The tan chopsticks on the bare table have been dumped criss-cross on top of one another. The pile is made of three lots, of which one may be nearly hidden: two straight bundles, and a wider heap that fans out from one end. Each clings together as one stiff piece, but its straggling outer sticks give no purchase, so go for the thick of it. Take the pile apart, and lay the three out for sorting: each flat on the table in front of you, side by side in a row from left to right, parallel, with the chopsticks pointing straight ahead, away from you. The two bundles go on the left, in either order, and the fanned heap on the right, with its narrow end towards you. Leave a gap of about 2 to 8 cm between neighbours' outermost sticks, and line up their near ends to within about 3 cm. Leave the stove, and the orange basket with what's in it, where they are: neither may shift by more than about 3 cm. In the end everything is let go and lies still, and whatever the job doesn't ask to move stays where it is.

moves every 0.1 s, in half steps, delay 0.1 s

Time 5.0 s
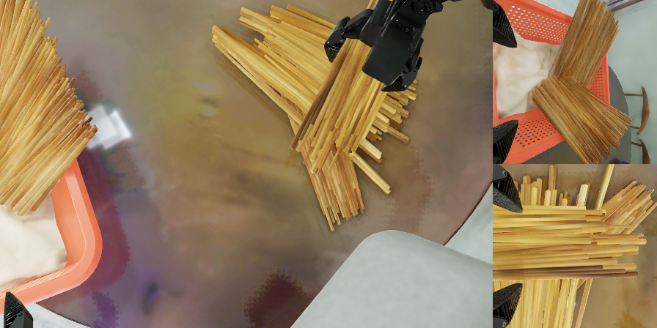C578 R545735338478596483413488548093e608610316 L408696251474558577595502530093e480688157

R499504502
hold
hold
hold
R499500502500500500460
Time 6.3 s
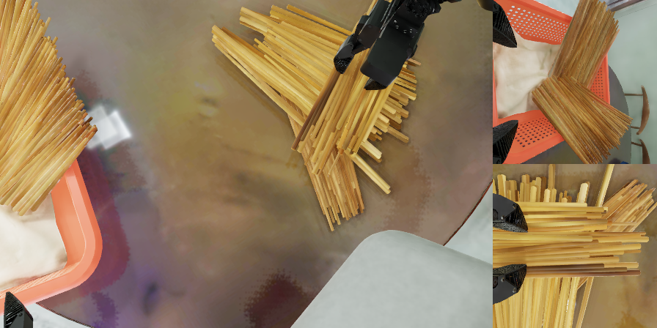C578 R545736338478596483413488548041e608610317 L408696251474558577595502530093e480688157

R500488500
R500476500
R497458501
R497448501
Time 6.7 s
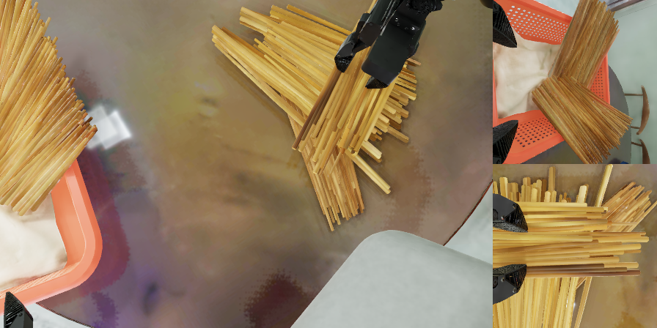C578 R546732338479596483413489548041e610608315 L408696251474558577595502530093e480688157

R496438503
R498432504
R495456504
R495484504
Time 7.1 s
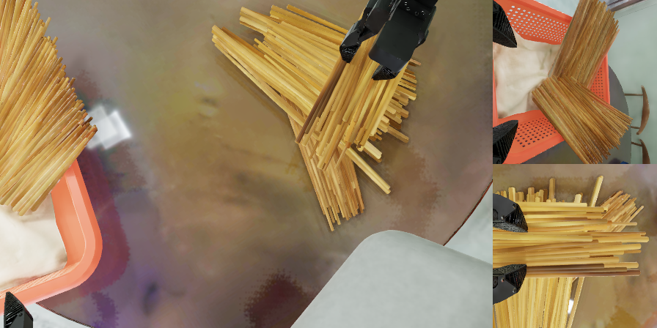C578 R545721338478596483413488548041e614605313 L408696251474558577595502530093e480688157

hold
hold
R488500489501492498490
R477502479501482498490
R461502467501472498490
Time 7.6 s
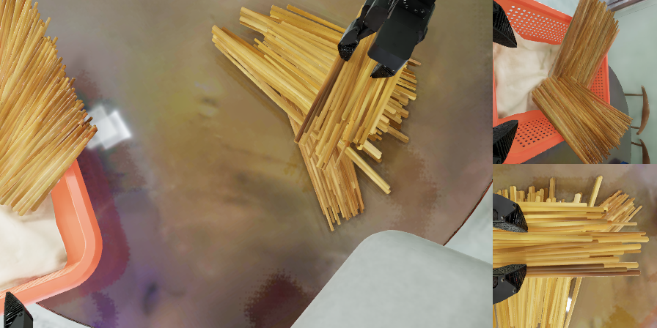C578 R543721337480596482410489543041e612604314 L408696251474558577595502530093e480688157

R456504463500468496490
R449504459502464496490
R448506458503462495490
R446506453503460495490
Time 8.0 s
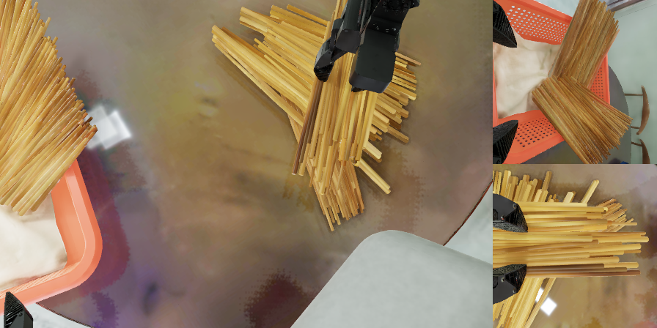C578 R534722329487597479402491520041e600602318 L408696251474558577595502530093e480688157

R444504452502460496490
R445504454502462496490
R444504456503462495490
R445504454503460495490
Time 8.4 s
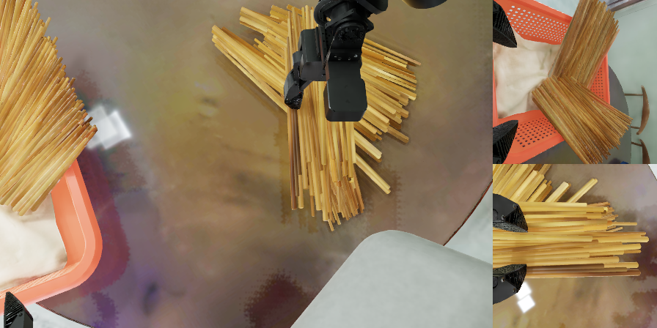C578 R523722319496598479400494492041e586601320 L408696251474558577595502530093e480688157

R445506454504460497490
R444506456504460497490
R443504454504460497490
R442506455505462498490
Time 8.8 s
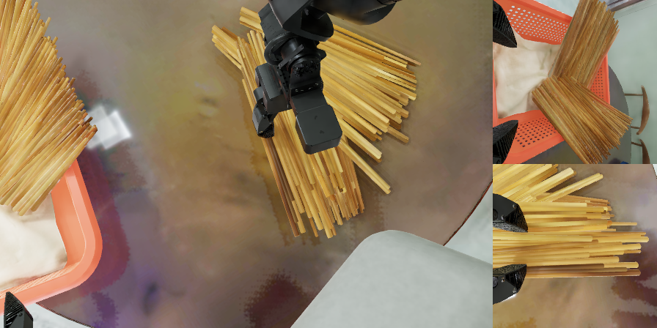C578 R512723310504598481407497464041e570602320 L408696251474558577595502530093e480688157

R445506454505462498490
R448522458504474497490
R450538462501486498490
R462542468500492500490
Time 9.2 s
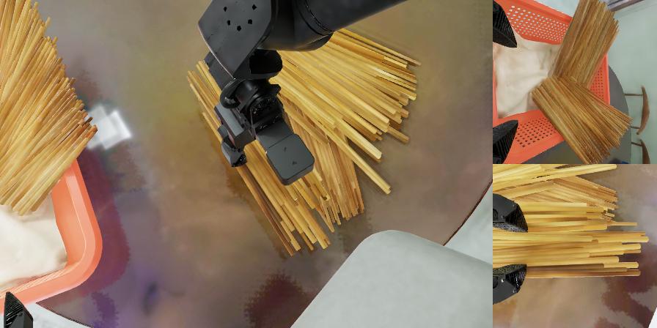C578 R502727302509599485415500447041e557605318 L408696251474558577595502530093e480688157

R479546480e482550499
R492546493e498552504
R498544495
R496534498
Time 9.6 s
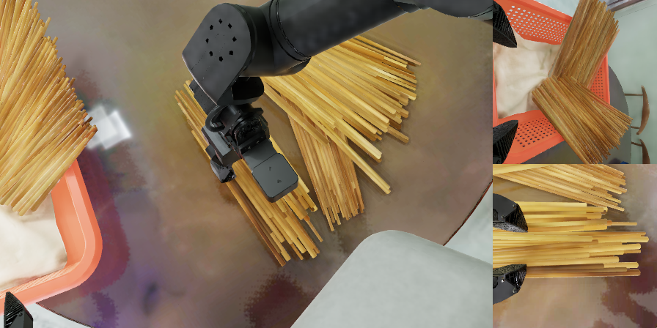C578 R499736300509599485416499446041e553613317 L408696251474558577595502530093e480688157

R496524498
R498520499e505530503
R500518500e510530503
R499516497
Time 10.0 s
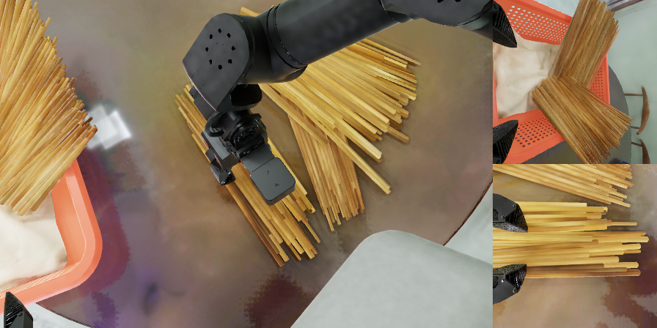C578 R499740299509599486416499445041e552618317 L408696251474558577595502530093e480688157

R498512499
R499512502
R498512499
R500512500e508524502
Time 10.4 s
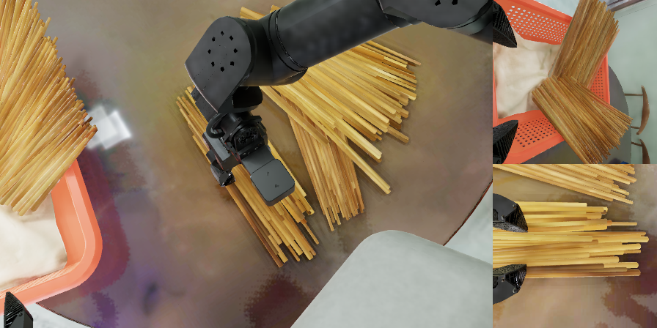C578 R499743299509599485416499446041e553621317 L408696251474558577595502530093e480688157

R500510500e511524501
R499504497498502499528
R498500499500502500528
R497500501500500500525
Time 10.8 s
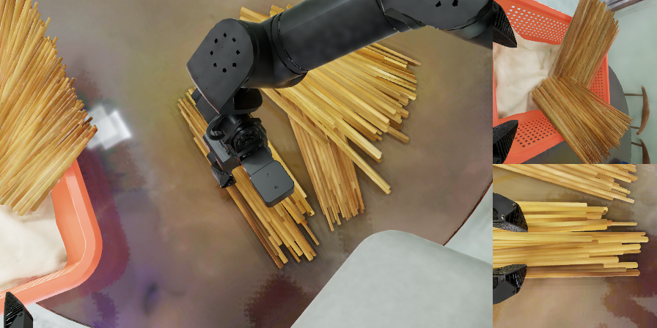C578 R499744299509599485416500446056e554624318 L408696251474558577595502530093e480688157

R498500499500500500512
hold
hold
hold
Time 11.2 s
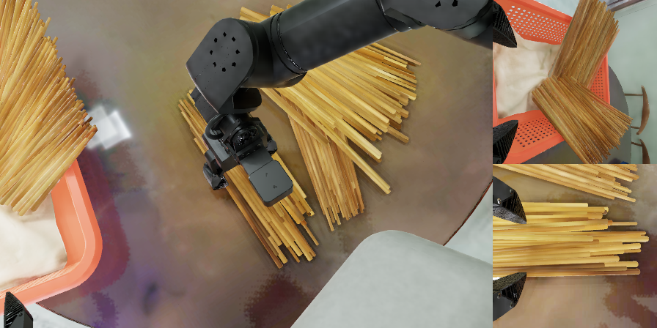C578 R499744300509599486416500446067e554623318 L408696251474558577595502530093e480688157

hold
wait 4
R500474500500502500512
R500448500500504500512
R497444505502518501516
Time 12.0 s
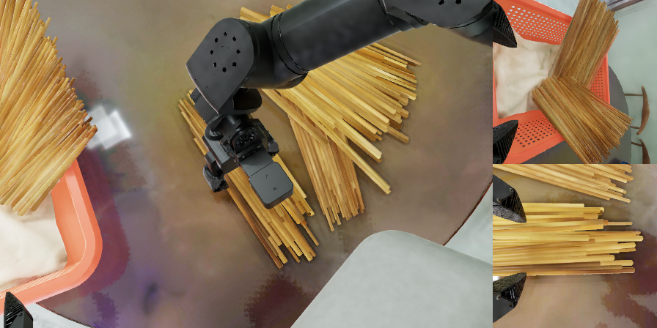C578 R499739299509598485415500447075e556621318 L408696251474558577595502530093e480688157

R496456507502532501510
R502462505500536500513
R502462508500536500509
R503464515500538500507
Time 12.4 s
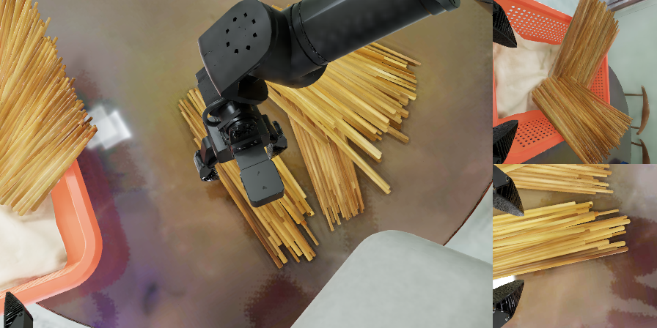C578 R499732300506598484405501470089e562616320 L408696251474558577595502530093e480688157

R506468519500538500500
R506472526503538499500
R507476529503536499500
R508480532500536500500
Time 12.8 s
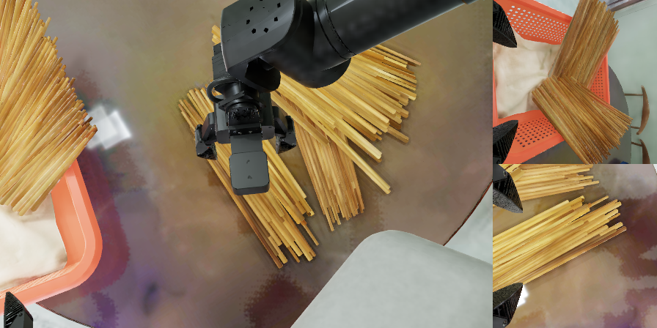C578 R500726304502599483400502497092e569613321 L408696251474558577595502530093e480688157

R508486536500538500500
R507490538500538500500
R508490536500538500500
R508492536500538500500
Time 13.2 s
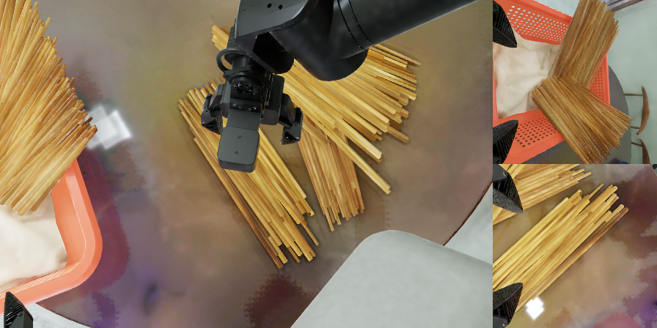C578 R502725311499599483403503525092e574612322 L408696251474558577595502530093e480688157

R508494536500538500500
R508496536500538500500
R508496536501538498500
R509496534501538498500
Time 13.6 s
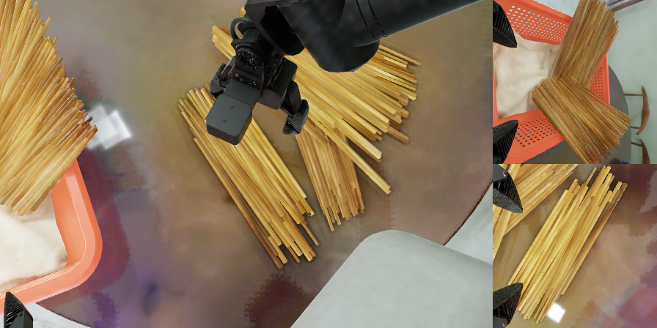C578 R504724318495599484414504550092e578613322 L408696251474558577595502530093e480688157

R508496536500538500500
R510498537500538500500
R509498539500538500500
R507498538500538500500
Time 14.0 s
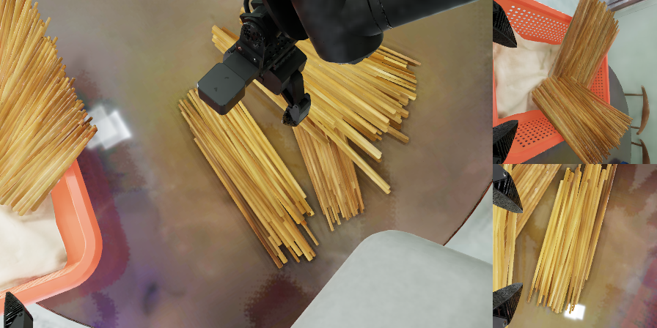C578 R506723325492599486430505571092e581614322 L408696251474558577595502530093e480688157

R509496539500538500500
R509496539500538500500
R509498539500540500500
R509498539500540500500
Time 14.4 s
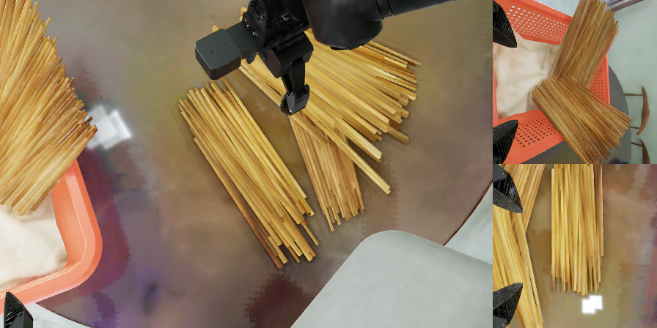C578 R508723332489599488453505588092e583615322 L408696251474558577595502530093e480688157

R509498539499538502500
R509496539499538502500
R510498540498540499500
R509496539498540499500
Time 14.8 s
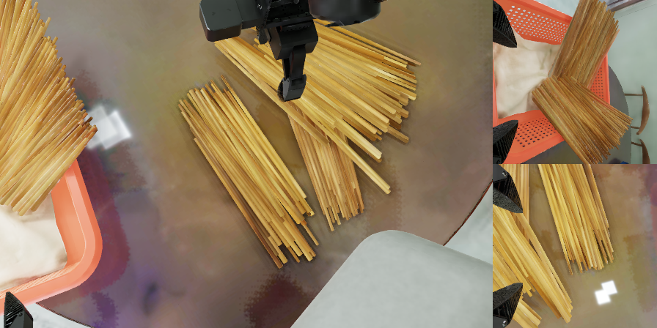C578 R510722339486599490478506597092e584618322 L408696251474558577595502530093e480688157

R508496541500538500500
R507496538500538500500
R509498539500540500500
R505500525499524502500
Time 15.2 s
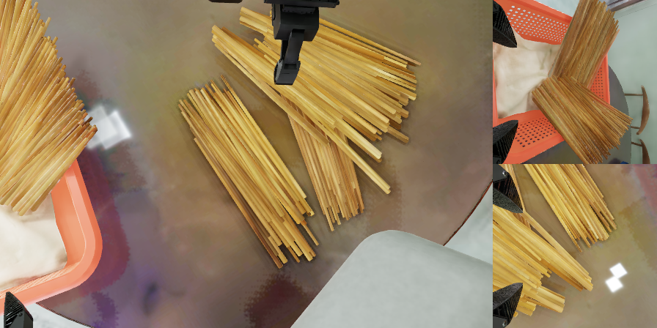C578 R512722346485599494506507600092e584620322 L408696251474558577595502530093e480688157

R505500521499520502500
R507498524500522500500
R508498527500524500500
R504498518500516500500
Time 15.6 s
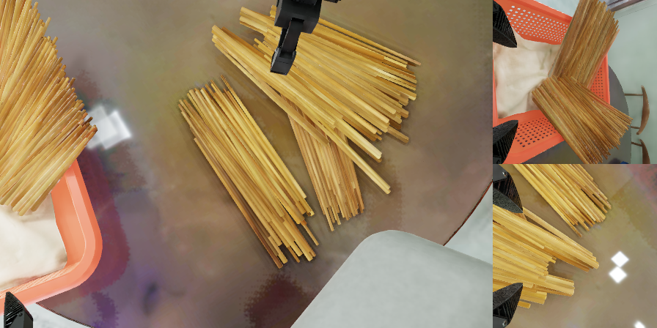C578 R513722350484599496520507598092e583622322 L408696251474558577595502530093e480688157

R502500513500512500500
R502500513500512500500
R504500514500512500500
R504500514500512500500
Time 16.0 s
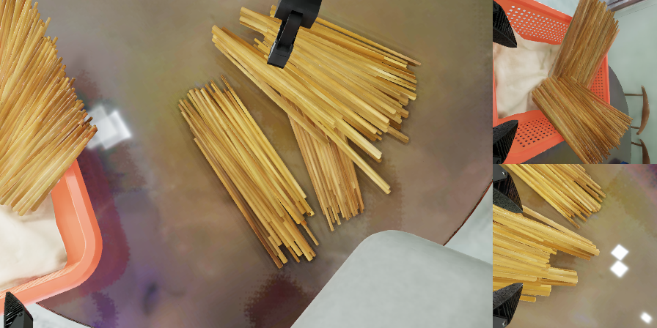C578 R513722352484599497528508596092e583622322 L408696251474558577595502530093e480688157

R504498514500512500500
R504500514500512500500e497490501
R501500510500506500500e497490501
R504498509
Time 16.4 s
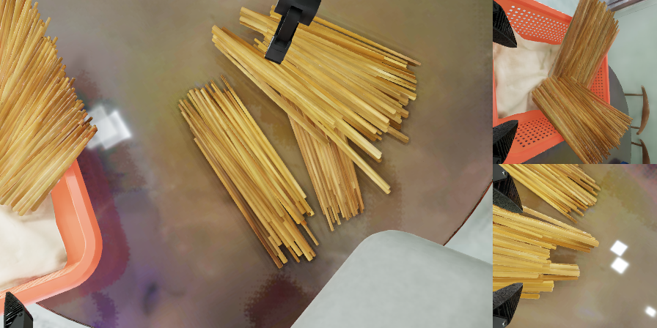C578 R514722353483599497534509594092e583622322 L408696251474558577595502530093e480688157

R502498505
R500498504
R500498504
R500498504
R500498504
hold
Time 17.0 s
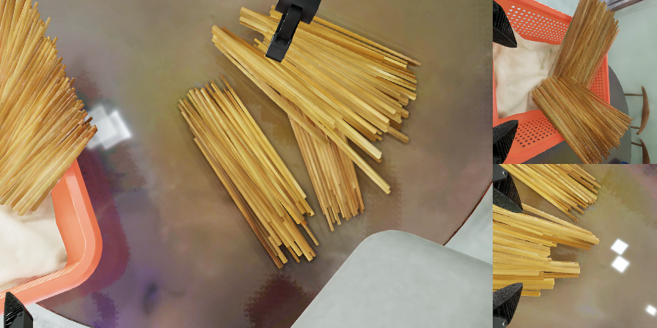C578 R514722354483599498534508594092e582622322 L408696251474558577595502530093e480688157

hold
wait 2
R493518501
R486536501
R483560498
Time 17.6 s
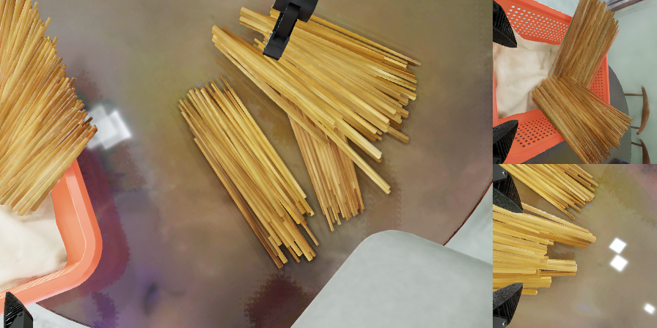C578 R512724355483598498534508594092e581623322 L408696251474558577595502530093e480688157

R483568498500500500500
R491550495
R496542495
R493540501
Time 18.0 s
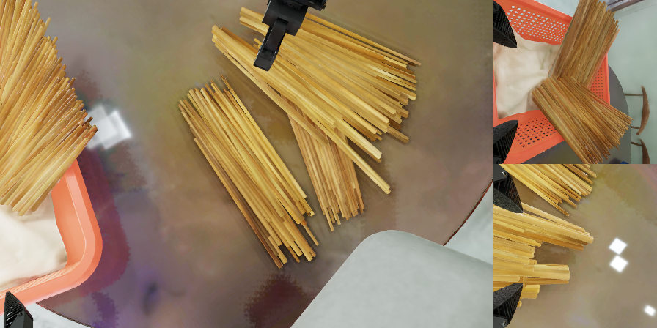C578 R509734355482598499534507594092e576628321 L408696251474558577595502530093e480688157

R496542495
R498536495
R499522497
R500518496
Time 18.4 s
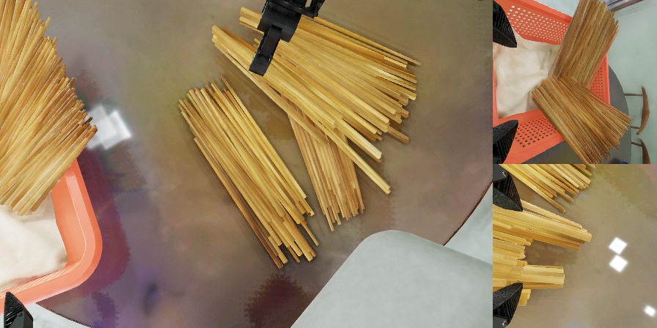C578 R507740354483598498534508594092e573631321 L408696251474558577595502530093e480688157

R499518497
R500520496
R501516498
R501514498
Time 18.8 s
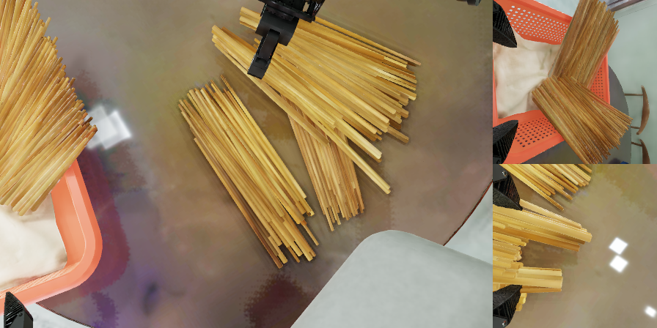C578 R507743354483598499534508594092e572633320 L408696251474558577595502530093e480688157

R501514498
R500516496
R502514496
R502508496
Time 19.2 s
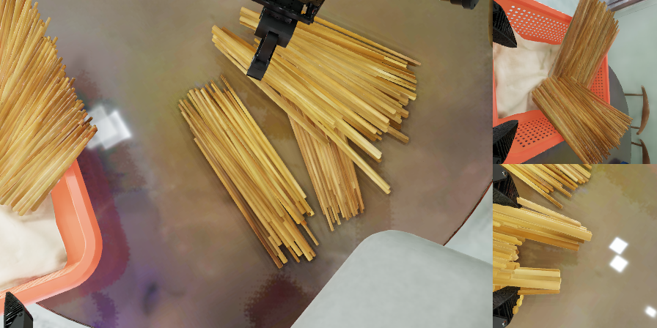C578 R507745354483598499534507594092e571634320 L408696251474558577595502530093e480688157

R503504499
R501504498
R501504498
R502504496
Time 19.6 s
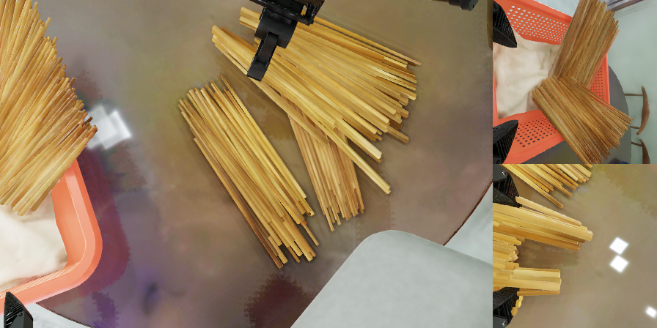C578 R506745354483598499534507594092e571634320 L408696251474558577595502530093e480688157

R504502497
R504502497
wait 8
R500500500499500502460
R500500500499500502460
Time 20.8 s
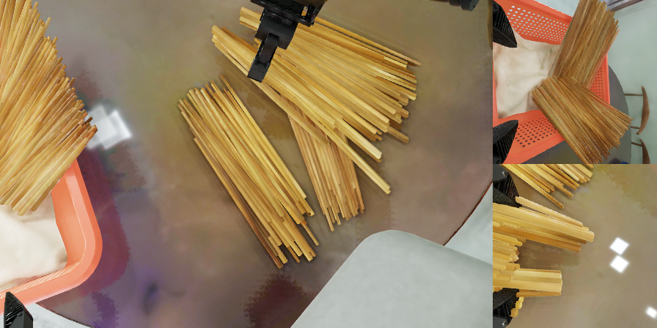C578 R507745354482598498534508594088e571634320 L408696251474558577595502530093e480688157

R500502500500500500460
R497502496500500500460
R499502497500500500460
R499502497498500499460
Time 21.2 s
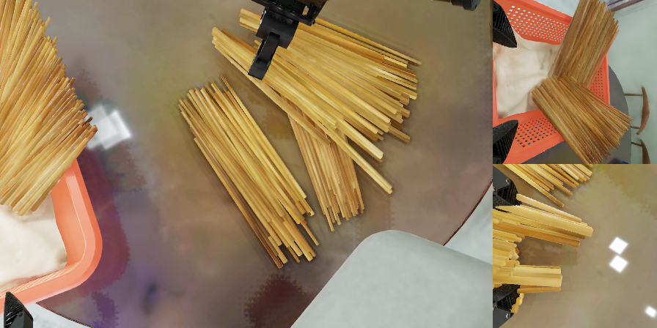C578 R507745355482598499535508593082e572634320 L408696251474558577595502530093e480688157

R499498497500500500490
R499494497501500503490
R499488497502500505490
R497484501505500507490
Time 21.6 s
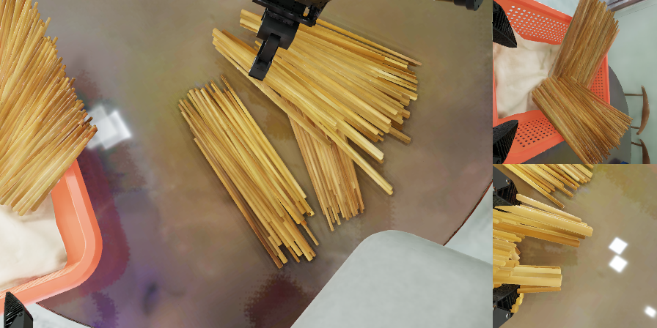C578 R507745354481598499535507594082e574634320 L408696251474558577595502530093e480688157

R497482501506500506490
R497480501503500506490
R496480500503500506490
R496478503505500507490
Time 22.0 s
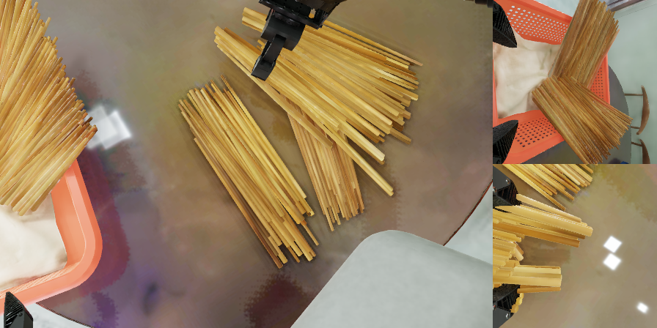C578 R508742354478597503535505594082e580633321 L408696251474558577595502530093e480688157

R496478500505500507490
R496478503505502507490
R495478502505500507490
R496480500505500507490
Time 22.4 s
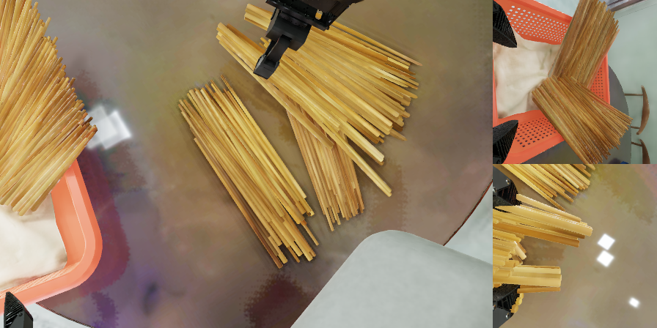C578 R508739354474596506535503594082e585632321 L408696251474558577595502530093e480688157

R496480500505500507490
R497480501505500507490
R496486503
R495492502
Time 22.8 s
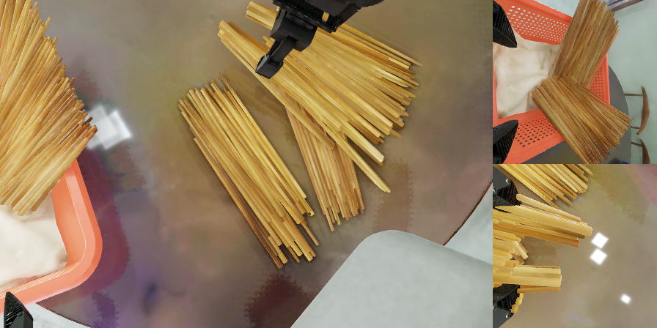C578 R508736354470595509535502594082e589631320 L408696251474558577595502530093e480688157

R495496502
R495496502
R495496502
R495494502
R496496503
R496496503
R496496503
R498498504
R498498504
R498496504
R498496504
R498498504
R498498504
R498496504
R498496495500496500490
R498496487500492500490
R501498478502486501490
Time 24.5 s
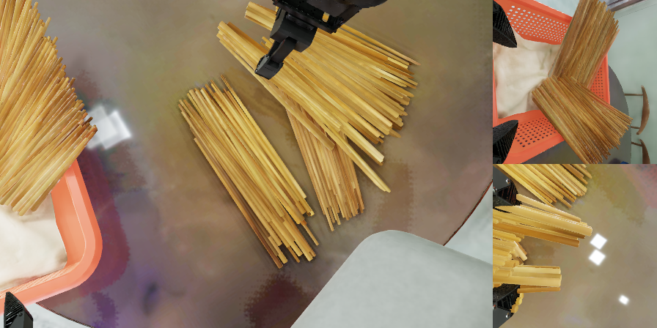C578 R508736352470595508532502595082e590631320 L408696251474558577595502530093e480688157

R504498471503484499490
R506500467503482499490
R503498465503480499490
R504498463503480499490
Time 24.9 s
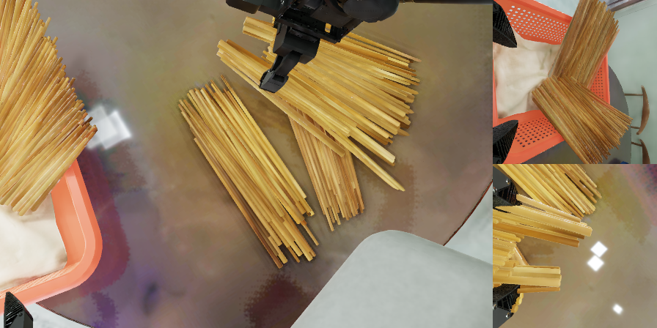C578 R508735346469595506520501598082e593630320 L408696251474558577595502530093e480688157

R504498463501480498490
R505500462501480498490
R504498463503480499490
R504498459503480499490
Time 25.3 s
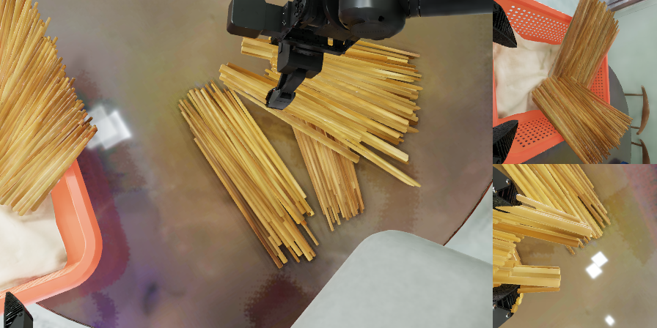C578 R509735338469595502506500600082e595629320 L408696251474558577595502530093e480688157

R504498459502478501490
R505498457502478501490
R508500459503480499490
R505500457503478499490
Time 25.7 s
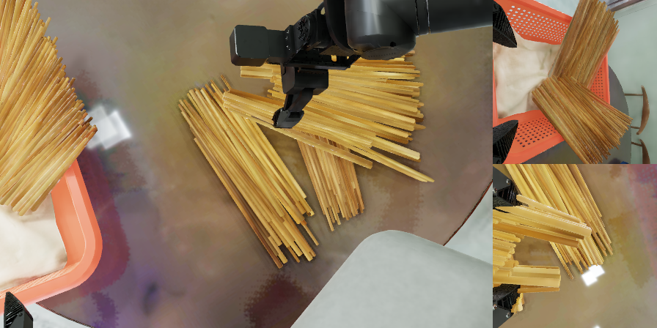C578 R509735329468595499491498600081e597628320 L408696251474558577595502530093e480688157

R505498457503478499490
R507498458502478501490
R508498456500478500460
R509500457501478498460
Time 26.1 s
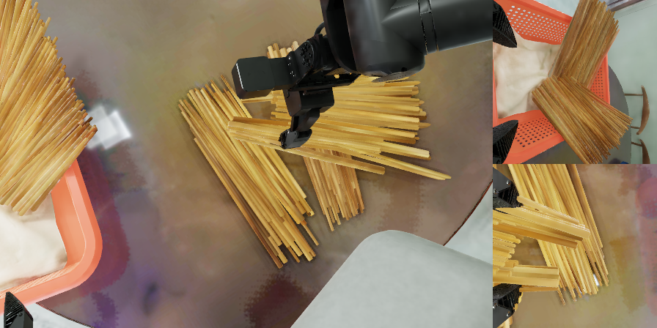C578 R510735320469595494475497597080e598627319 L408696251474558577595502530093e480688157

R509500457500478500460
R509500457502478501490
R513500459502478501490
R514498457500478500490
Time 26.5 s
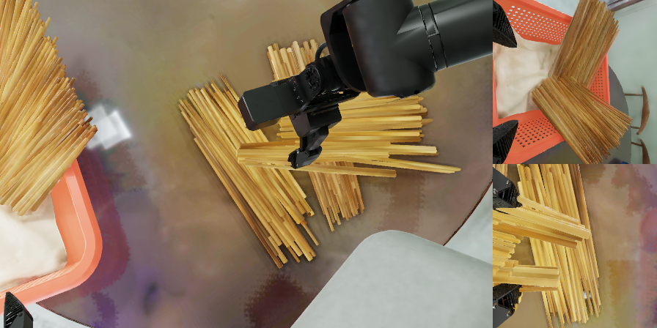C578 R512735311470595490460497592080e599626319 L408696251474558577595502530093e480688157

R515498460500478500490e501486503
R515500460500478500490
R516500461501478498490
R518500462501478498490
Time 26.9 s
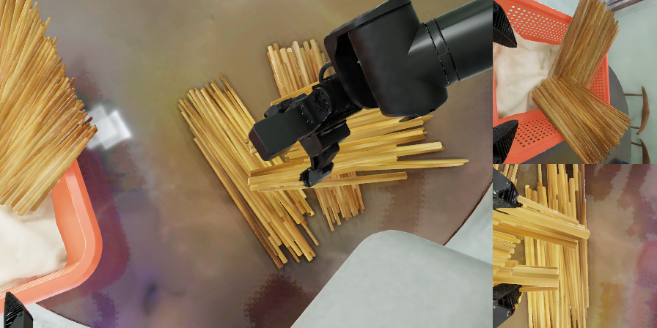C578 R515735302472595485446497584080e600624319 L408696251474558577595502530093e480688157

R518498462500478500490
R522498464502478501490
R523498465502478501490
R525500466500478500490
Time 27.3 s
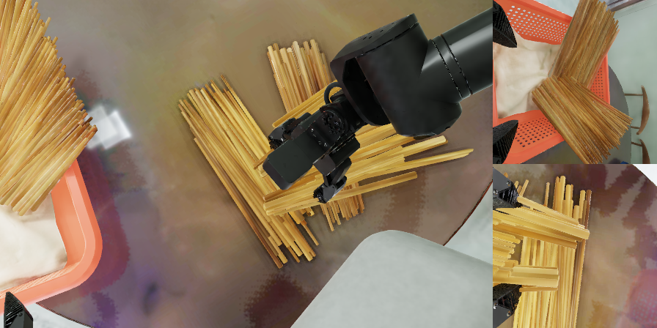C578 R519735294474595481433497575080e602623319 L408696251474558577595502530093e480688157

R526500469500478500490
R529500472501480498490
R530500473501480498490
R531500476500480500490
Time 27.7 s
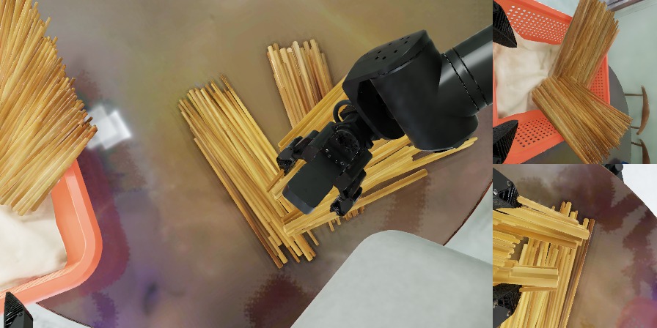C578 R524735288478595477423497564079e604622318 L408696251474558577595502530093e480688157

R532500479500480500490
R534500484500482500490
R534500484500482500490
R535500489503482499490
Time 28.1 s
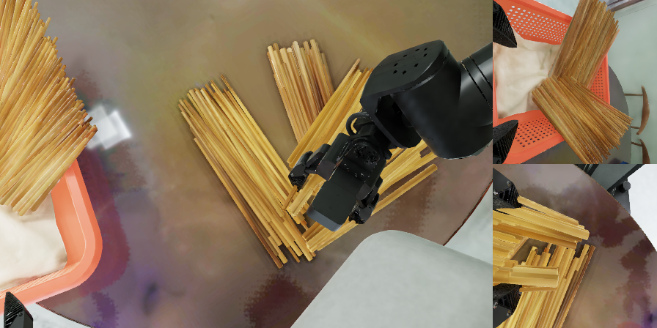C578 R531735283481595474415497552079e608620317 L408696251474558577595502530093e480688157

R535500489503482499490
R536500492500482500490
R538500493500482500490
R538502500501484498490
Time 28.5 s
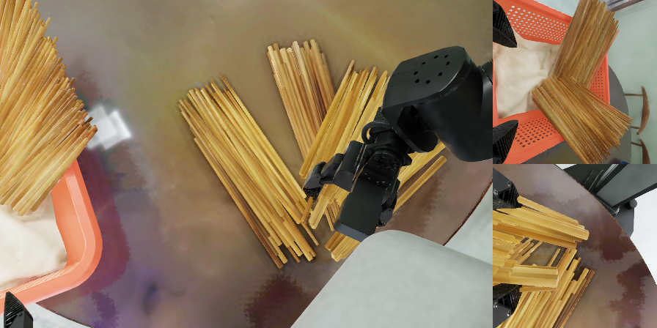C578 R538735281484595472408497540079e612619315 L408696251474558577595502530093e480688157

R537500499501484498490
R523500503500490500490
R520502506502492501490
R523502508503492499490
